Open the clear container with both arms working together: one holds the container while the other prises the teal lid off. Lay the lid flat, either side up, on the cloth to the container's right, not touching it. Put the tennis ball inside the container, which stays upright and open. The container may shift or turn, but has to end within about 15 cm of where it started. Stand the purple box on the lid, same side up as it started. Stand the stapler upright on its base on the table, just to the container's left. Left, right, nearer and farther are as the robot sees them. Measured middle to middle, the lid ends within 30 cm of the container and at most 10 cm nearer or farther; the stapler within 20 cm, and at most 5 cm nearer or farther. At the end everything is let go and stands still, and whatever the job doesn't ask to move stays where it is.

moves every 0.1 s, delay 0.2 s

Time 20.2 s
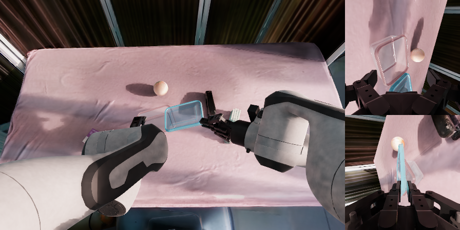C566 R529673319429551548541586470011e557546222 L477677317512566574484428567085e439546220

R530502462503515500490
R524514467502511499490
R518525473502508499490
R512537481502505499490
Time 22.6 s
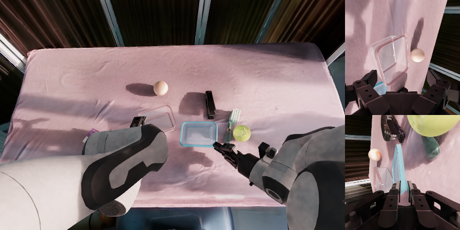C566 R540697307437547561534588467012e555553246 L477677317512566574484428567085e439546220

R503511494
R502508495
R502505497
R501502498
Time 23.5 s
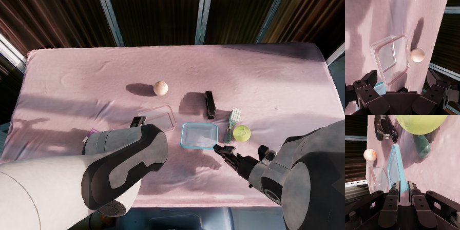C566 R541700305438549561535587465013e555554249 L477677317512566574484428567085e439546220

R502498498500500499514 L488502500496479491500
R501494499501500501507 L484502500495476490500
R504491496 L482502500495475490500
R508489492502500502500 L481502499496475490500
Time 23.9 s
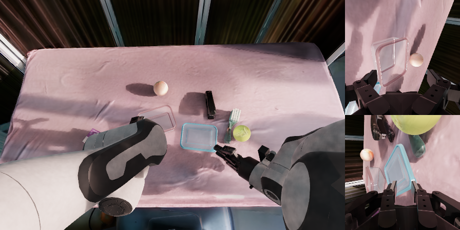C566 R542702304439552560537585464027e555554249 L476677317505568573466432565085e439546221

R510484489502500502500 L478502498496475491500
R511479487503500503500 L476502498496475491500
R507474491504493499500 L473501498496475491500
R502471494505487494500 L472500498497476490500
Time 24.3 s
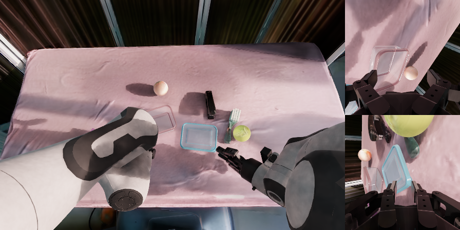C566 R545702302440553559538585463027e556553247 L471679317493572569442441556085e438546221

R498469498506482491500 L471499498497476490500
R495468502507479489500 L470499498497475490500
R494469503507478489500 L471499497497474489500
R493471503507477488500 L471499497497475489500
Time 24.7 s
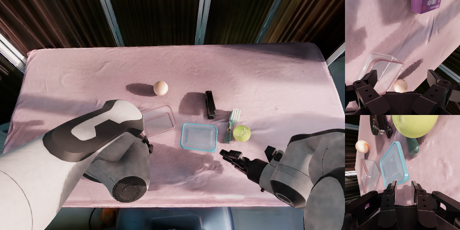C566 R547698299436559550552581471027e558551240 L464680318483576563424449541085e438546221

R493471504506476488540 L472499497497475489500
R494471506505476488540 L472499497496476489500
R496469507505477488540 L473499497496476489500
R497469508504478488540 L473499497497476489500
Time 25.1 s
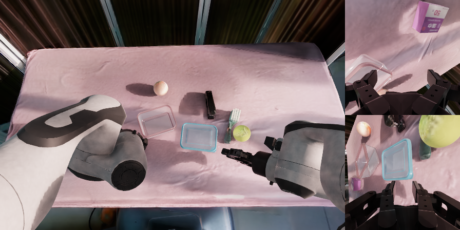C566 R549693300435566538569572491038e559548231 L456681318476580554411460520085e437546221

R497469508503478488539 L474499497497476489500
R496469507503478488531 L474499497497476489500
R499475510503478488522 L474499497497476489500
R503481512503479488515 L474498498497476489500
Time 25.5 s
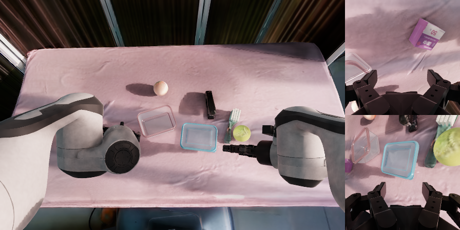C566 R551687303439575525579560512071e559546224 L449682317472586543405470497085e436546221

R506487513502479488506 L474499498497476489500
R508491514501479487500 L474499498497476489500
R510493514501478487500 L476499498497476489500
R511496515501478487500 L477500498496477490500
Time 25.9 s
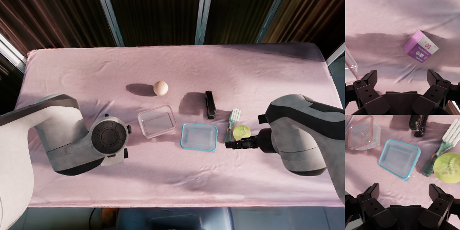C566 R554683307446583515581547534085e559546222 L441682317472591532406481472085e435545221

R511499515500478486500 L479500497496477490500
R512501514500478486500 L481501498495477489500
R512503514501477485500 L482501499495477489500
R512503514501477485500 L482501500495477489500
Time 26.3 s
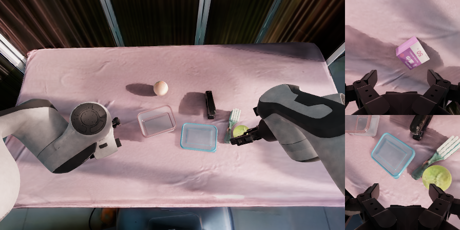C566 R558682312457590507578533553085e558546224 L434682316476595521414490449085e433545221

R512503513501477486500 L485501502495477489500
R511503512501479487500 L490501504495479489500
R509502509500483490500 L495501504496484492500
R508501506500483490500 L497501505495484491500
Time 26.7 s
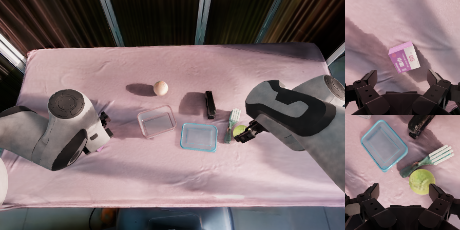C566 R562683316470596501568520571085e557547228 L428683315484598511429496430085e431545222

R507501505501481488500 L497501504495482489500
R507500505502479486500 L495500505494479487500
R506500505502477486500 L493500506494478487500
R505500504502477485500 L494500506495485491500
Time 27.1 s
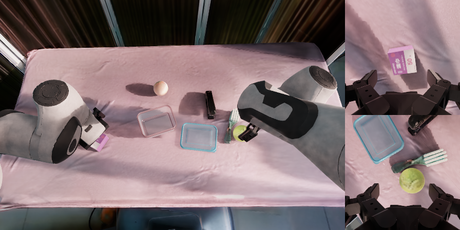C566 R565683319483599500555510583085e556547230 L427683315493600504443499418085e430545224

R506500503501477485500 L497500506497492495500
R505500500500485490500 L500500506499497498500
R502500497500492494500 L502500505
R502500495499497498500 L502499504
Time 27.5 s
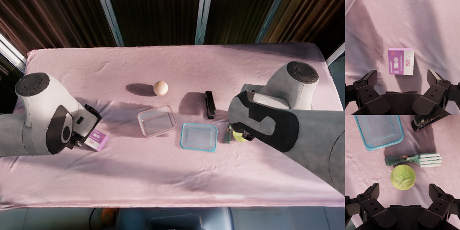C566 R567683322497600500535501594085e555547231 L425683315500600500454500411085e429546226

R502499494 L501499504
R501499494 L501499504
R501499494 L500499503
R501499494
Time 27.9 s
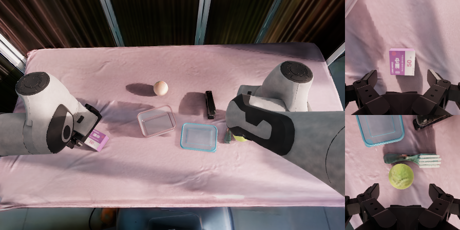C566 R567683322499600501533500594085e555547232 L426683316500600500454500411085e428546226

R501499494
R500499495
R500498496
R499497497
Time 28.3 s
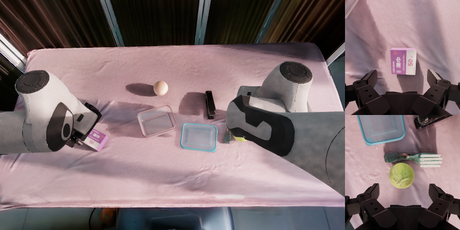C566 R567684322500600500532500595085e555547231 L425683316500600500454500411085e428546227

R499497498
R499497498
R499497499
R499498499
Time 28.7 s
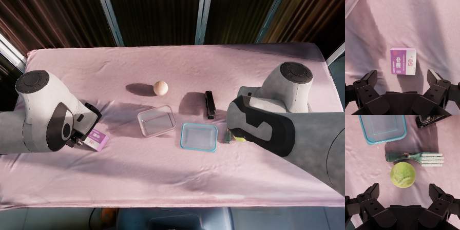C566 R567684321499600499532501595085e555547231 L425683316500600500454500411085e428546227

hold
hold
hold
hold
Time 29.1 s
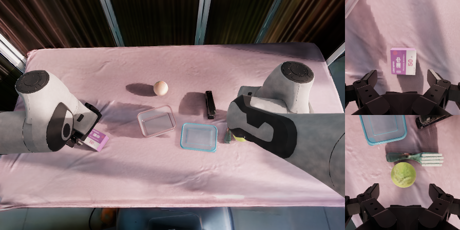C566 R567683321499600499533501595085e555547230 L425683316500600500454500411085e428546227

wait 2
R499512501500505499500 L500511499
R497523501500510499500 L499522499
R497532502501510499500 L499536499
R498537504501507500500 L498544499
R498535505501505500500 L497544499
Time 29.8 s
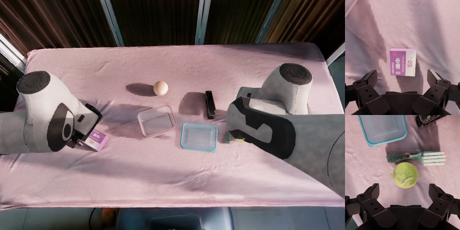C566 R567686319500600499539501592085e554548232 L426686316501600500455500411085e428547230

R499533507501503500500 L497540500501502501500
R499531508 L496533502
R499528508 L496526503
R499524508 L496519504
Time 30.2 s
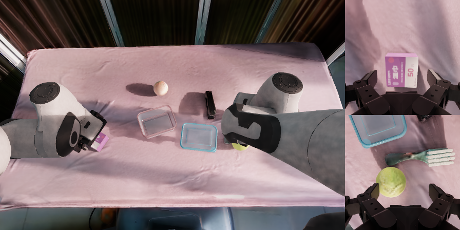C566 R566694319500600498543502590085e553550238 L426698315501600499455499411085e425549239

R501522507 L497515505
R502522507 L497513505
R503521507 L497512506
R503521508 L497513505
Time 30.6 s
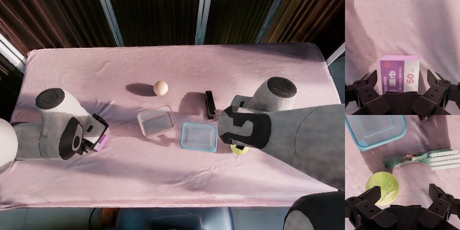C566 R565698319500600499544501590085e552551242 L426703314501600498454499411085e424551244

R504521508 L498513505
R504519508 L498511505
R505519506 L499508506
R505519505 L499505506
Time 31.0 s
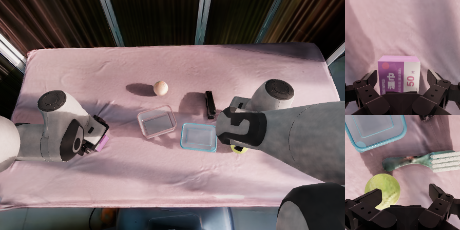C566 R565699319499600500544501590085e551552244 L425705314501600498455499411085e423552246

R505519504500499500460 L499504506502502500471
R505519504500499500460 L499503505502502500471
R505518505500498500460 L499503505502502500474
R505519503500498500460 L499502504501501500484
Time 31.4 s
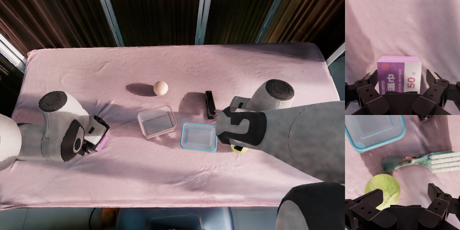C566 R565699320499600500544500590073e551552244 L425706315501600499454499411072e423553248

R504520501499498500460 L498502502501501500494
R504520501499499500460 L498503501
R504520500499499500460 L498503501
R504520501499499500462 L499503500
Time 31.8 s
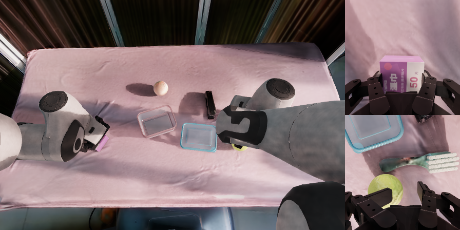C566 R565699321499600501544500590038e551552244 L426706316501600500453500412056e423553248

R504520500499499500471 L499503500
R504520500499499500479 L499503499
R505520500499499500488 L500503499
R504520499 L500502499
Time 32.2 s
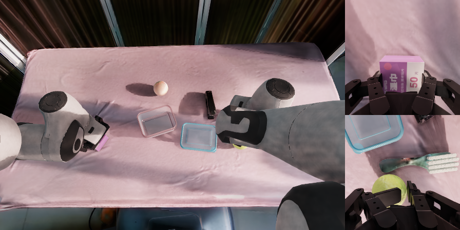C566 R565699321499600501544499590003e551552244 L425706316501600500453501412056e423553248

R504519498 L500502499
R505519498 L500502499
R505519498 L500502499
R505519498 L500502499
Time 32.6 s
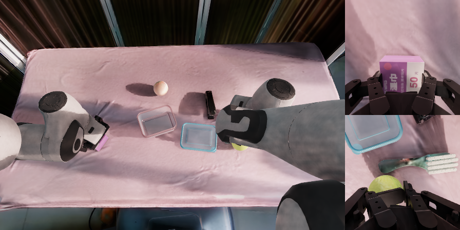C566 R565699321499600501544499590000e551552244 L425706316501600501453501412056e423553248

R505519498 L500502499
R503507498 L500502499
R501495499 L500502499
R501484499 L500502499
R501474498 L500502499
R501465498 L500502499
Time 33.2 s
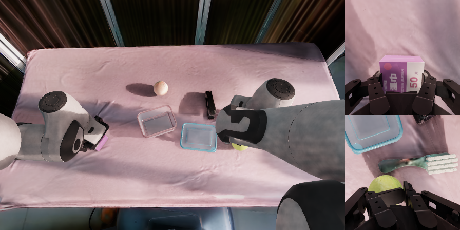C566 R565699321499600501543500590000e552551243 L425706316501600501453501412056e423553248

R501460496 L500502499
R500465491500501500540 L500502499
R499472485500501500540 L500502499
R498482481500501500540 L500502499
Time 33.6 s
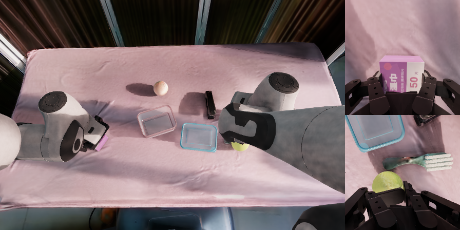C566 R565691321500600500542500591003e553549237 L425706316501600501453501412056e423553248

R498489480500501500540 L500502499
R498493482500501500540 L500502499
R499494485500501500540 L500502499
R500495487500501500540 L500502499
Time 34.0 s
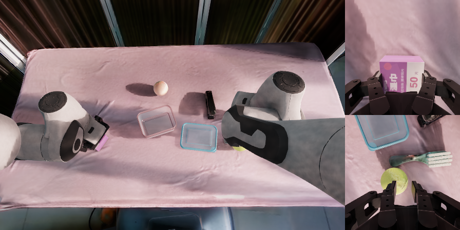C566 R564687316500600500542501591036e554547231 L425706316501600501453501412056e423553248

R501495488500501500540 L500502499
R501495490501501500533 L500502499
R501495492501501500524 L500502499
R501495494501500500516 L500502499
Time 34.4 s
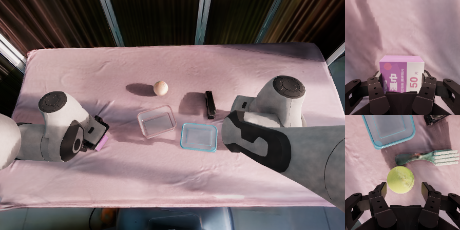C566 R564688313499600499542501591069e555547228 L425706316501600501453501412056e423553248

R502495496501500500508 L500502499
R502496498 L500502499
R503496498 L500502499
R503496499 L500502499
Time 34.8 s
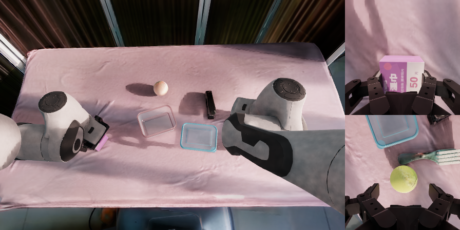C566 R563688312499600499542502591085e555546227 L425706316501600501453501412056e423553248

R503496499 L500502499
R502496499 L500502499
R501497499 L500502499
R500498499 L500502499
L500502499
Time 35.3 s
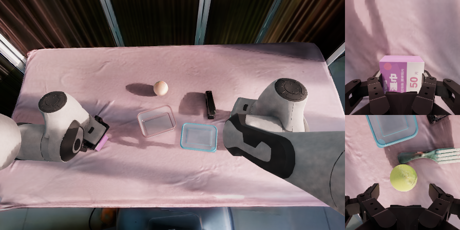C566 R564687312499600499542501591085e556546226 L425706316501600501453501412056e423553248

L500502499
L500502499
L500502499
L500502499
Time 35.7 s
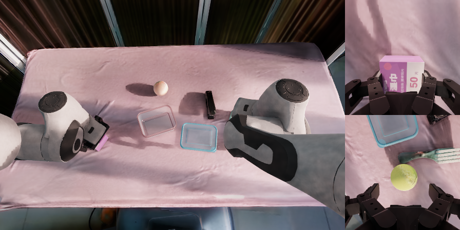C566 R564686311499600500542501591085e556546226 L425706316501600501453501412056e423553248

R499509501 L500502499
R498518501 L500502499
R498527501 L500502499
R498534502 L500502499
R497530503 L500502499
R497528504 L500502499
R496525506 L500502499
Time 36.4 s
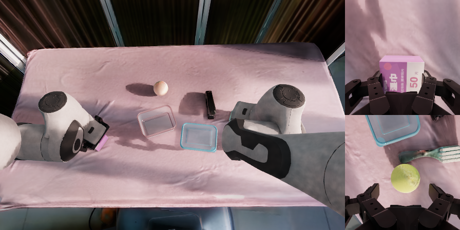C566 R564692310500600500544500590085e555547230 L425706316501600501453501412056e423553248

R496523506 L500502499
R496520507 L500502499
R497519507 L500502499
R497517507 L500502499
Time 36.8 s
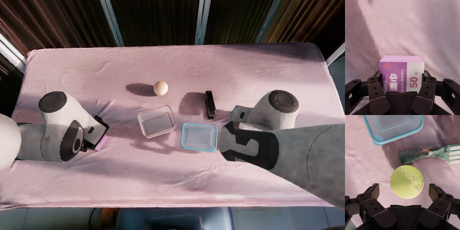C566 R564697310500600500544501590085e553549235 L425706316501600501453501412056e423553248

R498516507 L500502499
R498516508 L500502499
R498515508 L500502499
R499512508 L500502499
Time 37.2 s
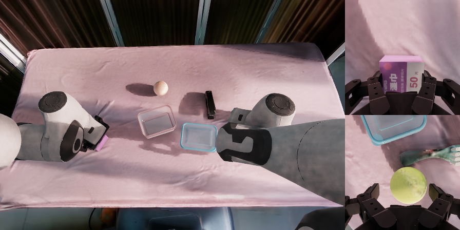C566 R564701310500600499544501590085e553550239 L425706316501600501453501412056e423553248

R499510508 L500502499
R500508509500499500460 L500502499
R500507509500499500460 L500502499
R500506509500499500460 L500502499
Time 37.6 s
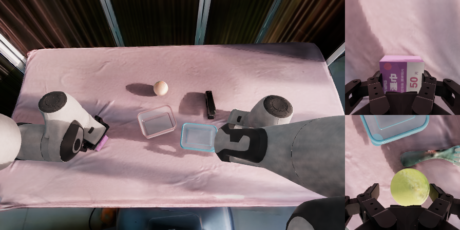C566 R564702309500600499544501590081e552550241 L425706316501600501453501412056e423553248

R499506509500499500460 L500502499
R499506507500499500460 L500502499
R500506505500499500460 L500502499
R501506503500499500460 L500502499
